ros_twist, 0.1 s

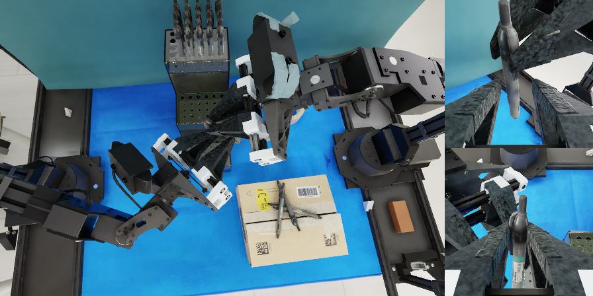R -4 17 433, 0 87 -49, 100 0 -1, 12. L -12 3 394, 65 -76 2, -71 -61 35, 25. Camera -146 18 779, 29 -3 -96, -11 -99 0

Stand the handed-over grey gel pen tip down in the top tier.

right_twist: {linear: {x: 0.000, y: 0.000, z: 0.000}, angular: {x: 0.00, y: 0.00, z: 0.00}}
right_gripper: {position: 0.000}
left_twist: {linear: {x: 0.000, y: 0.000, z: 0.000}, angular: {x: 0.00, y: 0.00, z: 0.00}}
left_gripper: {position: 0.026}
